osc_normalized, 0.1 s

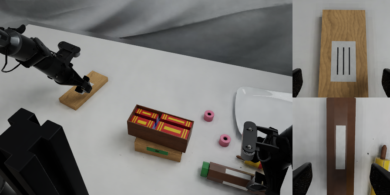R 254 -233 70, 0 25 -97, 100 0 0, 71. L 404 332 57, 48 -11 -87, -22 -98 0, 97. Camera -100 -86 616, 66 23 -72, 32 -95 0

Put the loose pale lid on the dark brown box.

[0.000, 0.000, 0.000, 0.000, 0.000, 0.000, -0.41, 0.039, -0.014, -0.077, 0.000, -0.002, -0.003, -0.96]
